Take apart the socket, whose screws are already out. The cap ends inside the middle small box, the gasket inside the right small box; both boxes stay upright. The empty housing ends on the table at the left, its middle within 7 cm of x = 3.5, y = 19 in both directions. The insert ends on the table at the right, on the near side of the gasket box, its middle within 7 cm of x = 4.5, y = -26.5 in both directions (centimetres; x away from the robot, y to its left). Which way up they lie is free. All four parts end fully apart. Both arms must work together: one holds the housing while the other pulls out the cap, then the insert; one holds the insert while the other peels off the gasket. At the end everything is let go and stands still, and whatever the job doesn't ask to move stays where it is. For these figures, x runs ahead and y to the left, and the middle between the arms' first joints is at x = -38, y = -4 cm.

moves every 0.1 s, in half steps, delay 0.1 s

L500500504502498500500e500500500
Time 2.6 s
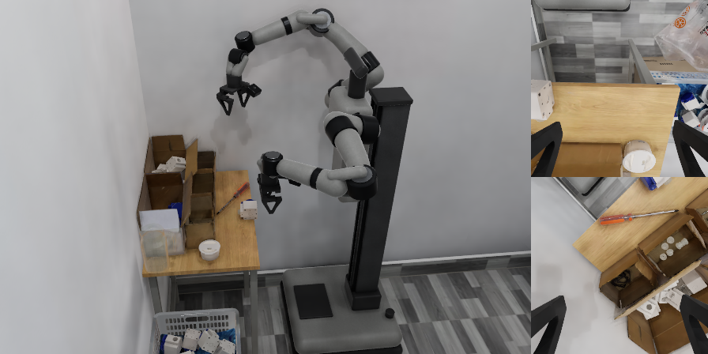C534 R472719680502600495442497419089e550646710 L504770601501600501513501401089e568708548

L498502518508492497500e498506502
R498498498 L492500533517486496500e494510503
L487498549525478495500e492512503
L477494560529472493500e487514505
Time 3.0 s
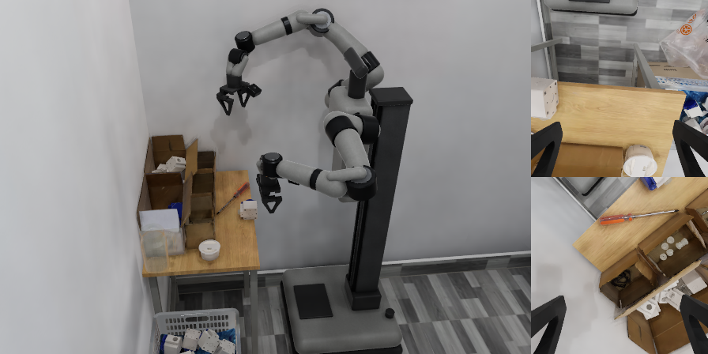C534 R472719680502600495442497419089e550646710 L503771604503600507520506402089e568708548

L472492569533466490500e483518506
L465490577537462490500e481520508
L459488580538458488500e479520510
L455490580538454486500e475520511
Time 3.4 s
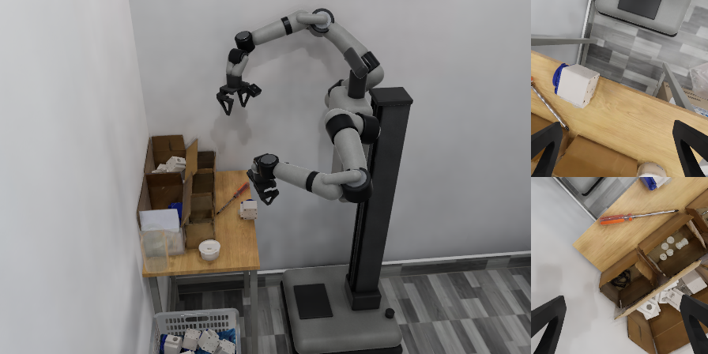C534 R472719680502600495442497419089e550646710 L498770617506595529544524414089e565711549

L451492577536452484500e472520515
L450496573532452481500e470520517
L450504567528450481500e466518518
L453510563522450480500e466516520
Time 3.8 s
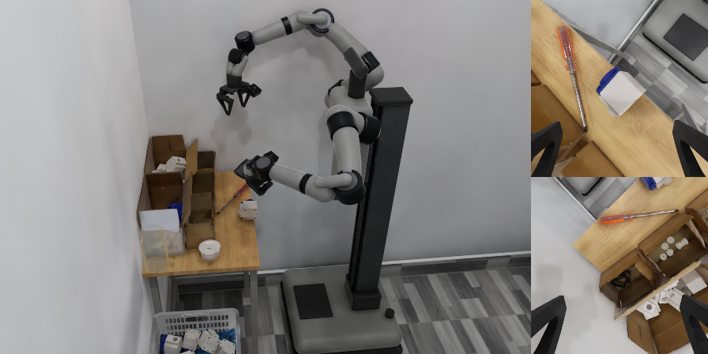C534 R472719680502600495442497419089e550646710 L487770633502584554577533445089e559715552

L460520556517454478500e463514522
L467528547511456477500e463512522
L474536537504458478500e465510522
L483542530498460480500e465508524
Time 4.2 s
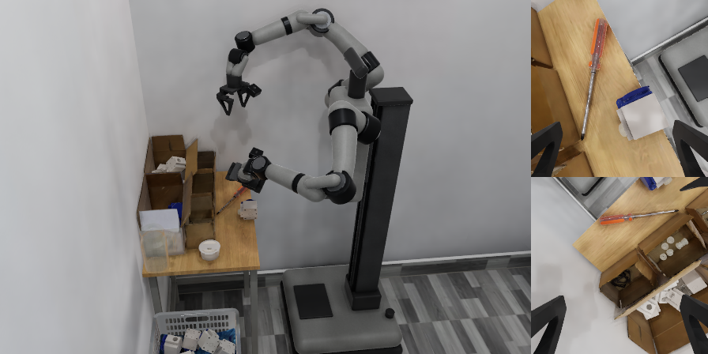C534 R472719680502600495442497419089e550646710 L482775640498581559593523472089e553717556

L491548523492464481500e467506525
L500548516488470483500e467504523
L505546511488474485500e471502523
L508542503485478486500e474500521
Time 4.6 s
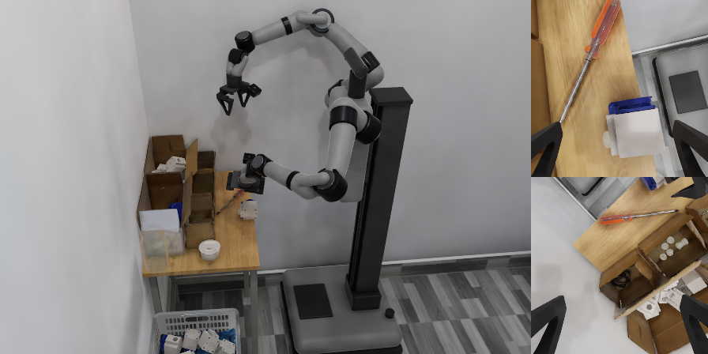C534 R472719680502600495442497419089e550646710 L481786643496585553599509494089e547718560

L512538499485482488500e478500518
L510530499487486492500e482500516
L508522499489490495500e487500513
L504514498492494497500e491500509
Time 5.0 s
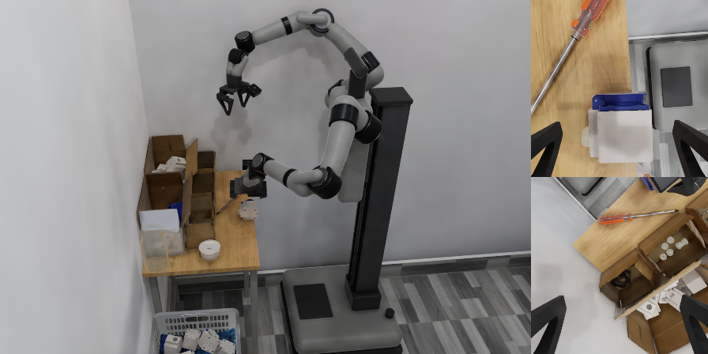C534 R472719680502600495442497419089e550646710 L484793642497590544600501506089e544718563

L502504502e496500504
hold
hold
L502502504
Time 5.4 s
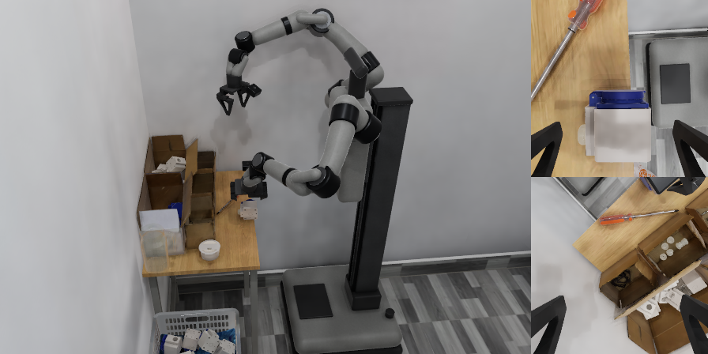C534 R472719680502600495442497419089e550646710 L484794642497591542600500507089e543718564

hold
L502500504
hold
hold
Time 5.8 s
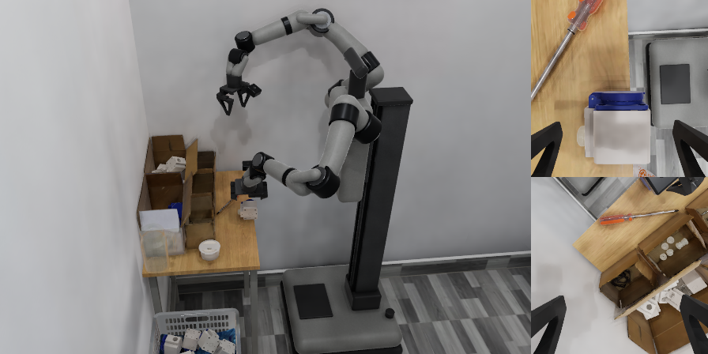C534 R472719680502600495442497419089e550646710 L484794642497591542600500507089e543718564

hold
L500508502500500500488
L500516502500500500488
L500520502500500498494
L498518500
L502518502
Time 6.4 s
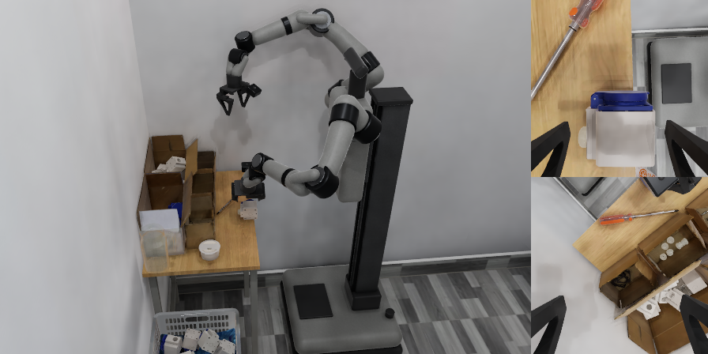C534 R472719680502600495442497419089e550646710 L483796642496591541600500508077e542719564

L504518504
L504516504
L502514504
L500512502
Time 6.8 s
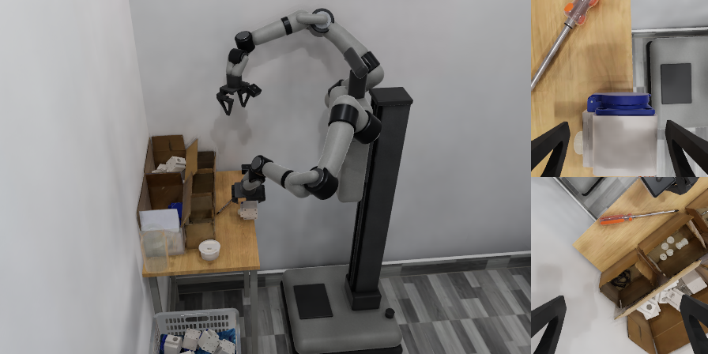C534 R472719680502600495442497419089e550646710 L483798643497591541600500508077e542720565

L500514502502502500500
L502514502
L502514502
L502512502
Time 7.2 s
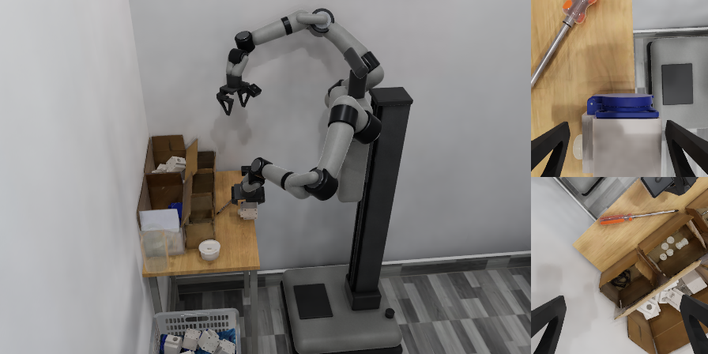C534 R472719680502600495442497419089e550646710 L483800643497591542600500508077e542721565

L502512504
L502514504
L502514502
L502514502
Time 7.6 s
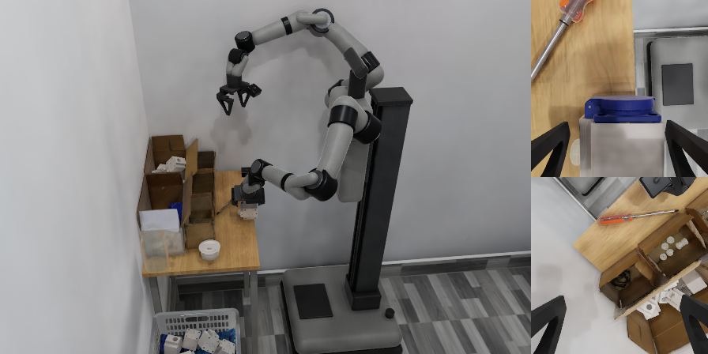C534 R472719680502600495442497419089e550646710 L483802643497591542600500507077e542722566

L502510502
L502506502
hold
hold
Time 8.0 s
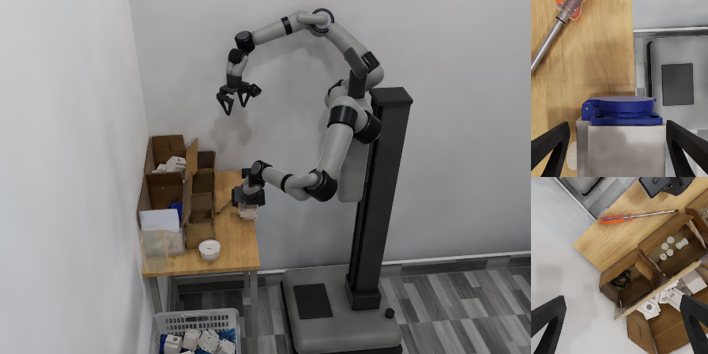C534 R472719680502600495442497419089e550646710 L483803643497591542600500507077e542723566

hold
hold
hold
hold
L500500500500502500460
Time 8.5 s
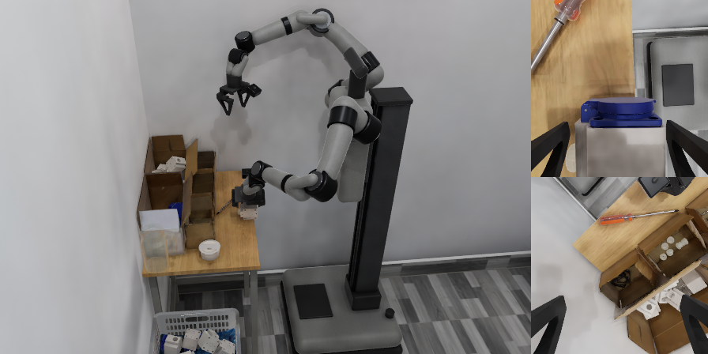C534 R472719680502600495442497419089e550646710 L483804643497591542600500507077e542723566

L500500500500502500460
L500500500500500500460
L500500500500500500460
L500500500500500500460
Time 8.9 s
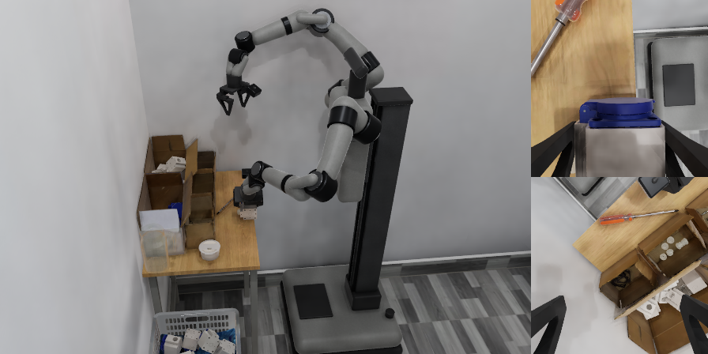C534 R472719680502600495442497419089e550646710 L483804643497591542600500507064e542723566

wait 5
L502488500502504504490
L504476500503508508490
L506466501505512513490
L502464498505510513490
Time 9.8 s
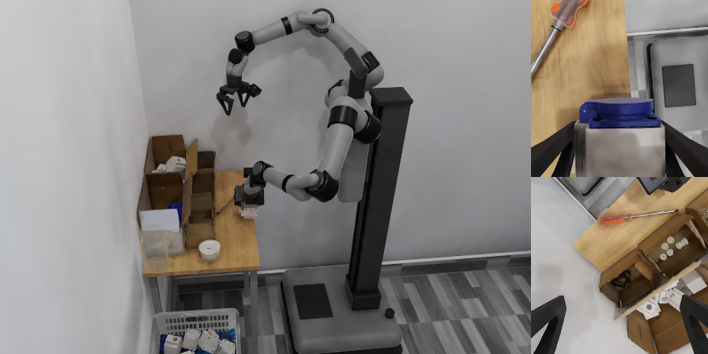C534 R472719680502600495442497419089e550646710 L485802644497590544600502503064e543722565

L496460498504510515490
L496470500503506512490
L496470500504510515490
L496468500506514517490
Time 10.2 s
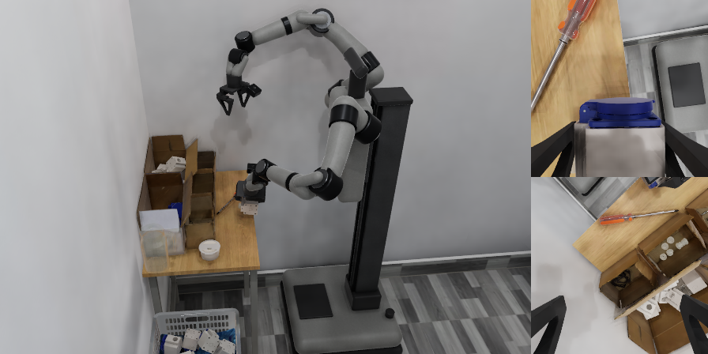C534 R472719680502600495442497419089e550646710 L485797644493588547600509497064e545719562

L492462495508516521490
L492470495504510517490
L494470495504512517490
L492464499508516519490
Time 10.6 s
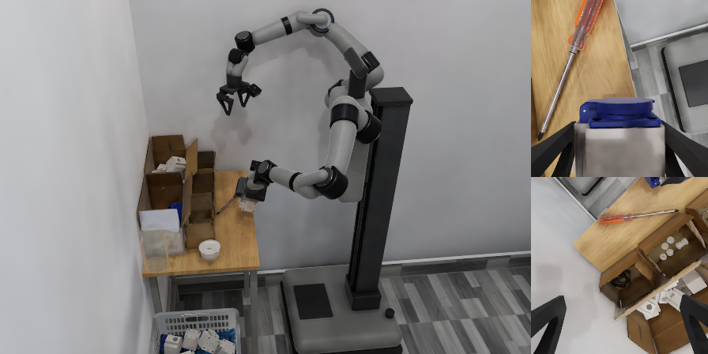C534 R472719680502600495442497419089e550646710 L485792643489585551597520489064e548716560

L492462497510516521490
L490466495508516521490
L489462495508518523490
L490462497508516523490
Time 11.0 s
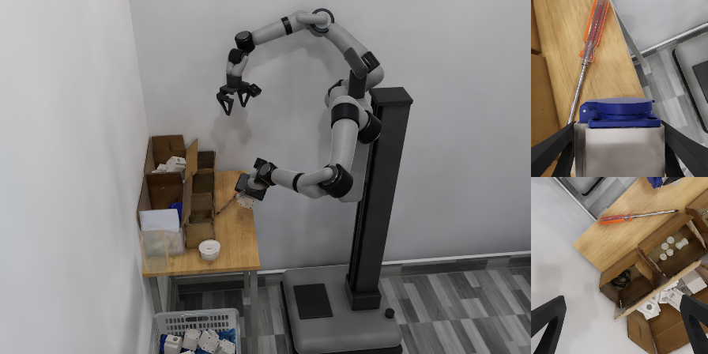C534 R472719680502600495442497419089e550646710 L484787643485580558591534477064e552712557

L490462495510516523490
L492460497510518523490
L490464495508516521490
L491468493508514521490
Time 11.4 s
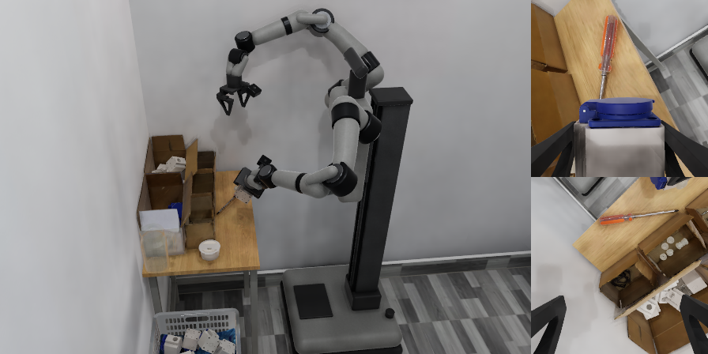C534 R472719680502600495442497419089e550646710 L483781643481575564583547470064e554710556

L489466493510516521490
L489468489508514521490
L491470489508514521490
L493468493508516521490
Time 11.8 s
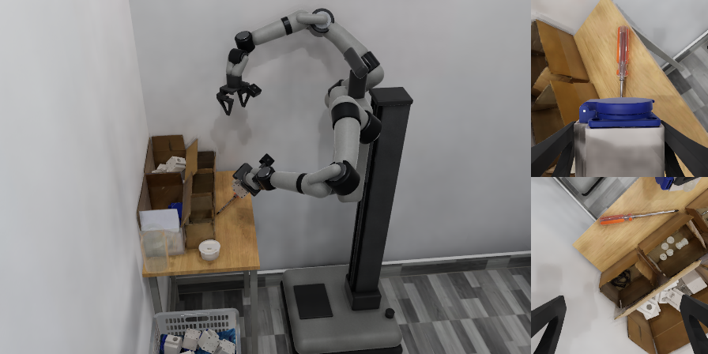C534 R472719680502600495442497419089e550646710 L482774642479568570572560464064e555708555

L489470493508516519490
L491470493508516519490
L493468493508516521490
L494468495510516521490
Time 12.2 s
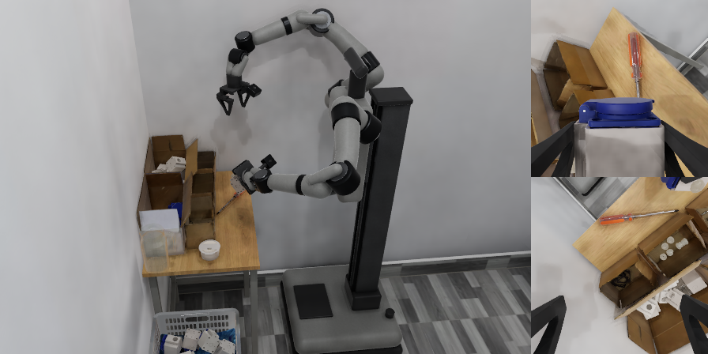C534 R472719680502600495442497419089e550646710 L481769641479561576558570459064e556708554

L493468493510516521490
L493470491508516519490
L492468495508516519490
L494478499507508513490
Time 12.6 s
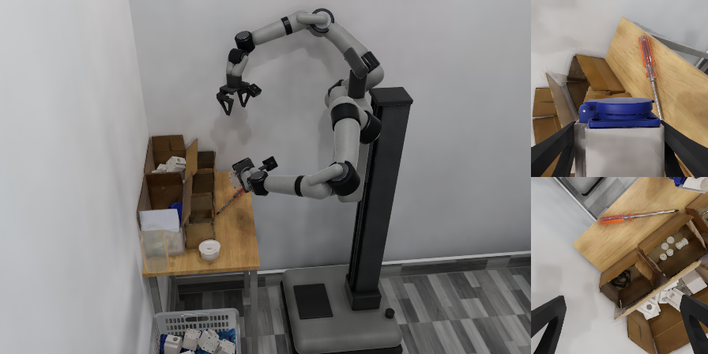C534 R472719680502600495442497419089e550646710 L480763639481554582541580457064e555708554

L497488506504502504490
L501494506
L500494504
L500494504
L500494504
L500496504
L500496504
L502496504
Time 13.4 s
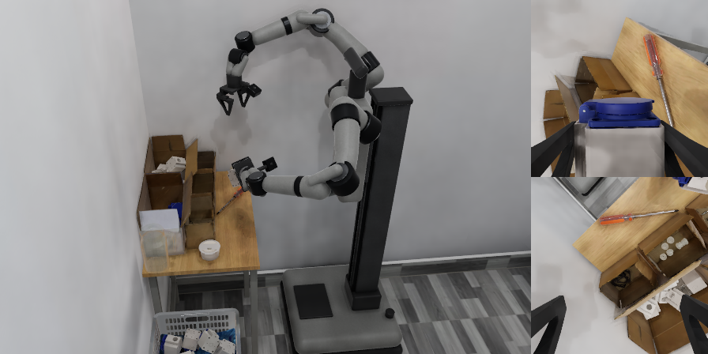C534 R472719680502600495442497419089e550646710 L479762639480553582540581457064e555709554

hold
hold
hold
hold
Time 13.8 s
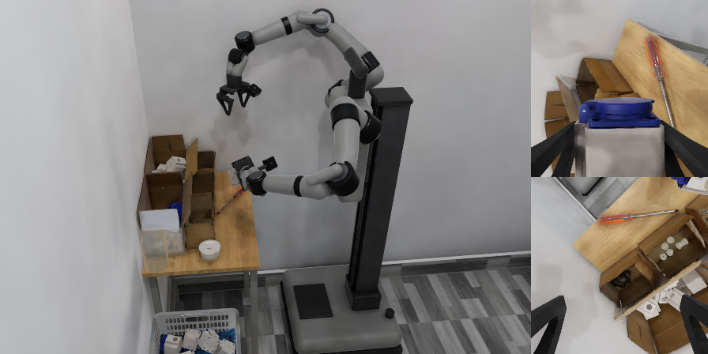C534 R472719680502600495442497419089e549646709 L480762639481553583540581457064e555709554

R499502494500498500500e494502499
R494512479496490496500e478508498
R491524457493482491500e454520495
R488540440491474487500e432532493
R490554426488466483500e418546491
R488562422482464480500e409560490
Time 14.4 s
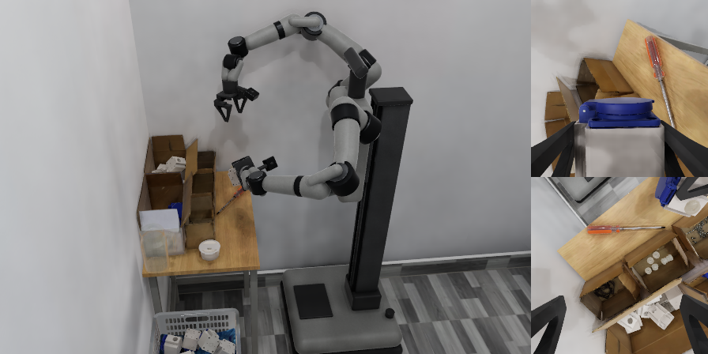C534 R470723670507599490453494412089e541650709 L480762639481553583540581457064e555709554

R492570423478466477500e407574490
R496574425474466477500e409584490
R498574427470468479500e417592491
R499576439470474481500e427596490
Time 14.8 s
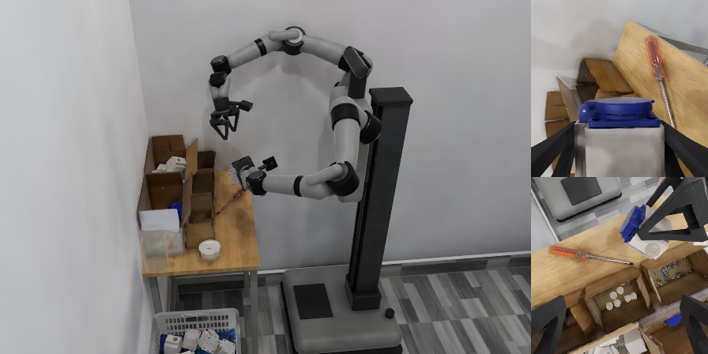C534 R467733654523594476475482405089e524664707 L480762639481553583540581457064e555709554

R503576452472480481500e439596491
R504568462474486483500e451590493
R505560470477490485500e464578494
R506548481483492488500e475562493
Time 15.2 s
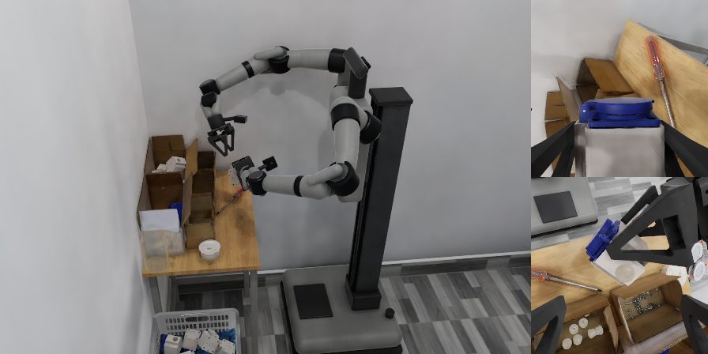C534 R467745644537585462484466408089e513680705 L480762639481553583540581457064e555709554

R505532490491494493500e487538494
R504516496e494516497
R502504498
hold
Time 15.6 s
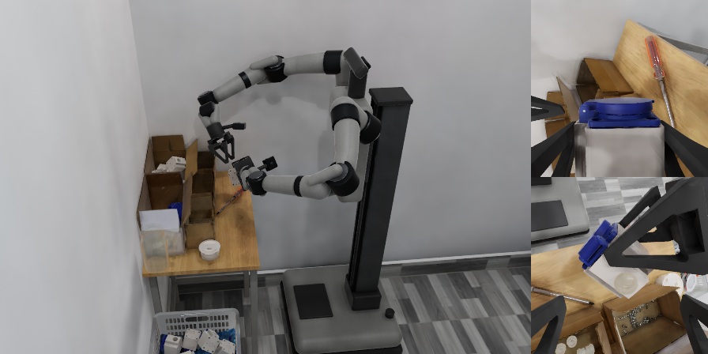C534 R468751642542580458484461409089e510688705 L480762639481553583540581457064e555709554

hold
hold
R505508492498498502460
R509514489498496502460
R511516487498496500460
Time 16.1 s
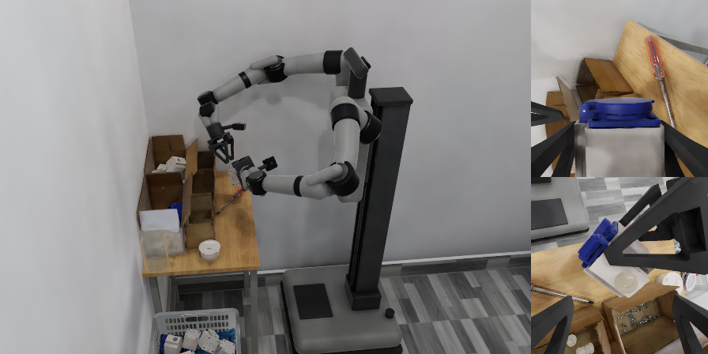C534 R468752642541581458485460409067e510688705 L480762639481553583540581457064e555709554

R513514487498496500478
R513516489498498500494
R513516491
R511514491500498500500
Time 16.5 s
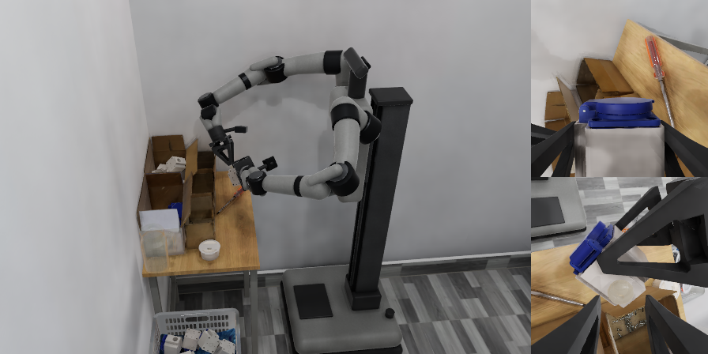C534 R469753639541581457487459410034e510688704 L480762639481553583540581457064e555709554

R511514491
R507510493
R504506496
hold
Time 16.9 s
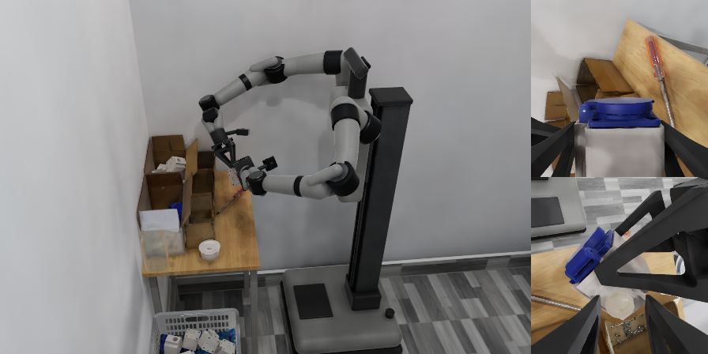C534 R471755638541581458488459410034e510688704 L480762639481553583540581457064e555709554

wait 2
R498506500
R498510502
R498508502
R500506504
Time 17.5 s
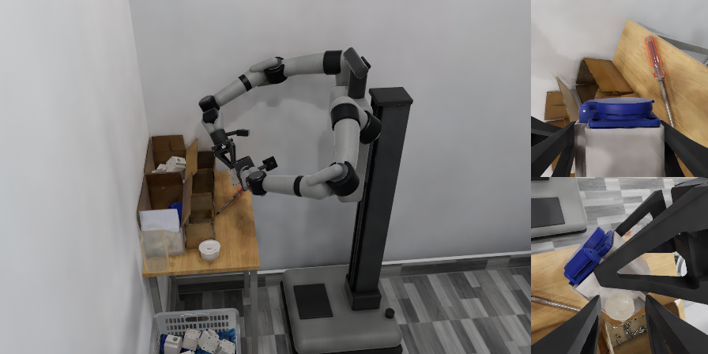C534 R471756638542581458488459410034e510689703 L480762639481553583540581457064e555709554

R500504502
hold
hold
hold
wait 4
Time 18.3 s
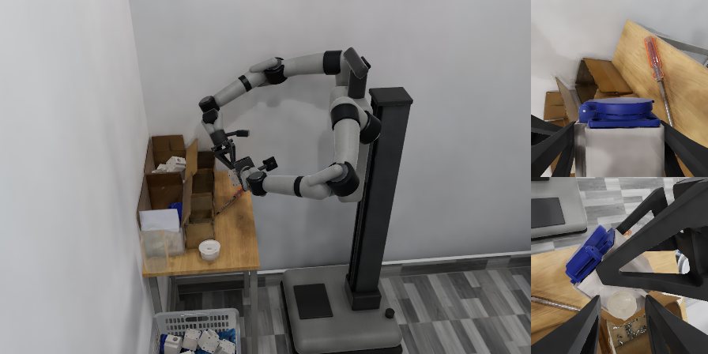C534 R471757638542581458488459410034e510689703 L480762639481553583540581458064e555709554

hold
R500500500500498500466
R500500500500498500466
R502498498500500500479
R502498500500500500481
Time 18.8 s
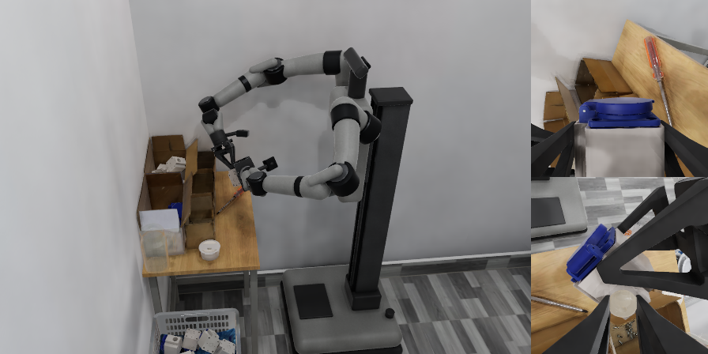C534 R471757638542581458488459409020e510689703 L480762639481553583540581458064e555709554

R498496500498500500481
R500498498498500500481
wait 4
R493488505
R489476513
R480470520504498504490
R471472527507500511490 L498506496
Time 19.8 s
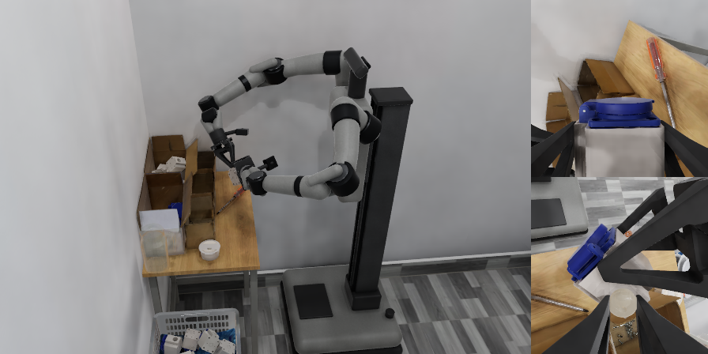C534 R470755640542581459489459409020e510689703 L480761640481552583540582458064e555709554

R464490532518500520490 L500506496
R464506532525496529490 L500506496
R462514530529498531490 L500504496
R465518526529498531490 L500504498
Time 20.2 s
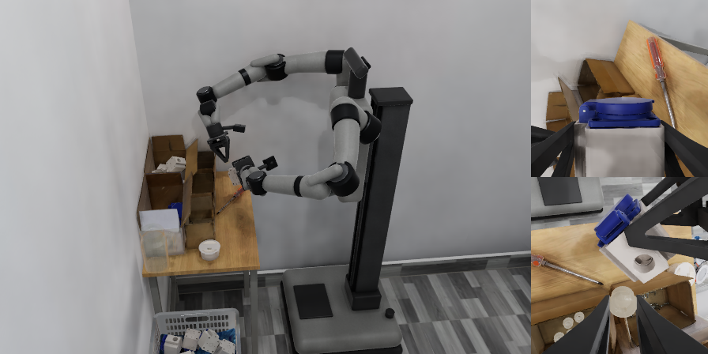C534 R462755647528592471495472404020e511684702 L480761640481552583540582458064e555709554

R465518522529496531490
R466518518529496531490
R468520517527496529490
R468522515527496529490
